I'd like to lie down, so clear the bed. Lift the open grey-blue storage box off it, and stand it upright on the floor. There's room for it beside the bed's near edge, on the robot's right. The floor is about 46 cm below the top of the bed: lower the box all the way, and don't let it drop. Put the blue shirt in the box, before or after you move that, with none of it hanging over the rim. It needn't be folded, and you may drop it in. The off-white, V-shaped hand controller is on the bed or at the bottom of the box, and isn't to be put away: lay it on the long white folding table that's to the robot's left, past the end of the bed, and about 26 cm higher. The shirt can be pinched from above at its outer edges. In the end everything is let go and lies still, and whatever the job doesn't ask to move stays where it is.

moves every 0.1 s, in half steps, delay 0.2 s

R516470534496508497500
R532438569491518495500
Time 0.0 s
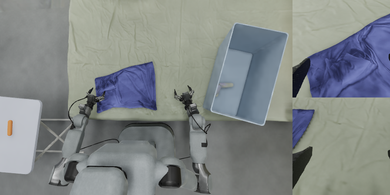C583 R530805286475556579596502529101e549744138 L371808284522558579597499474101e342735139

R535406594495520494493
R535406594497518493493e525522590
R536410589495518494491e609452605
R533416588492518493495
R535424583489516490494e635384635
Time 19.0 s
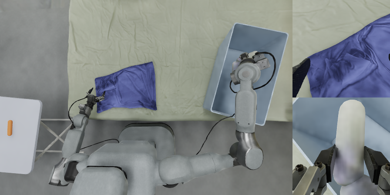C583 R615740319536582544547525415039e588696195 L371808284522558579597499474101e342735139

R464470530510500506490
R452474534511504508490
R437470545513502509490
R458478529507500506490
R457484527508504507490
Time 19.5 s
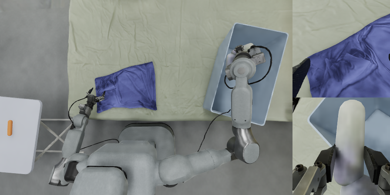C583 R604733328533580551545534418039e586699201 L371808284522558579597499474101e342735139

R446488532510508513490
R429492538510506513490e488504530
R454490524506504508490e495494518
R454492524506504508490
R443496529510508511490
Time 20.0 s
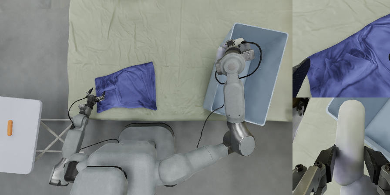C583 R591731335528579555538543418039e583701208 L371808284522558579597499474101e342735139

R429500536510506513490
R453498522506502508490
R455498521506504508490
R444498526508508512490e489500523
R426500531509506514490e485500529
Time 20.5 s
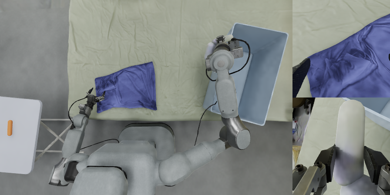C583 R579732341524578558529551419039e580704214 L371808284522558579597499474101e342735139

R454498520505502506490
R451502519505502506490
R442506523506506508490
R426510526507504510490
R450506515505502506490e490498516
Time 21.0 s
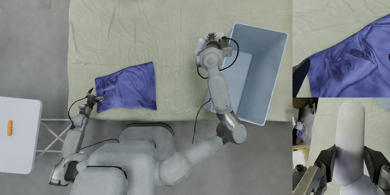C583 R565733347521576561519558421039e577705219 L371808284522558579597499474101e343735139

R453508513504502505490e493496514 L525486510508502503500
R445510515504504505490 L551474520516502506500
R425516520505504506490 L570468522520504504500
R449510513504502505490 L551478514512504501500
R453514509504500505490 L545478516512502503491
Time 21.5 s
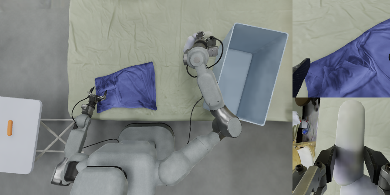C583 R550736351519575563512562423039e572707225 L377805287521552583596504473101e345737139

R445518510504504505490 L553470524518502505491
R424526512503502505490 L571468524518504505493
R446520508 L545480516512502503500
R456520505504500503490 L547478520512502501500
R448522507e480514514 L554478525516502506500
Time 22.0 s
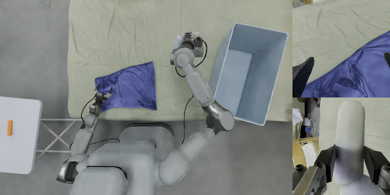C583 R536741354517574565507565424039e566711231 L390798292521542589595512472092e350742141

R427534504502500504490 L567472530520504504500
R451520503 L546486518512502501500
R455520503 L543486522511502504493
R447524505503502501490 L551482529514502507493
R428536503502500504490 L565476534517504503495
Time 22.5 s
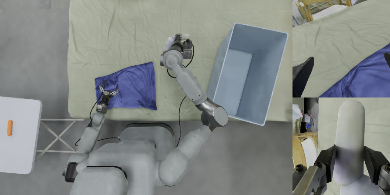C583 R524747355516573566505566425039e560715234 L402793298521531593594519472091e356748145

R453526500e466534507 L543486522512502501500
R459522502501502502490e461540507 L541490525511502504500
R446526503 L551486533513502505500
R431534504502500504490 L563482539517502503500
R457524503 L543490526511502504500
